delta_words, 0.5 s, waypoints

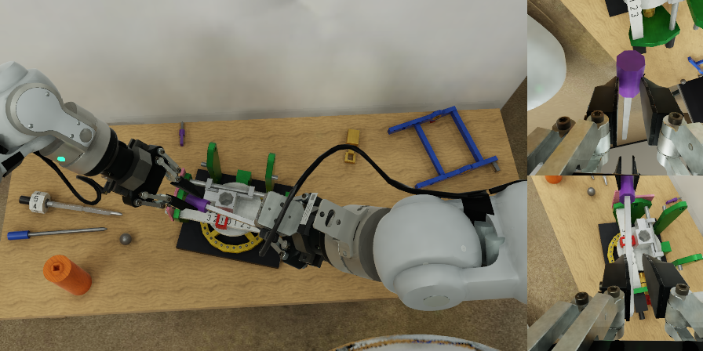R -1 685 237, -52 78 36, 37 -17 91, 17. L -106 737 287, 61 79 -8, 37 -19 91, 19. Camera 1214, 0 91 41, 100 0 0

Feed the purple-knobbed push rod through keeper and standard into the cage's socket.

R right 1 down 12 away 10 cw 1 tipleft 4 open 1 L left 79 up 7 away 87 tipnear 2 ccw 3 tipleft 3 close 19
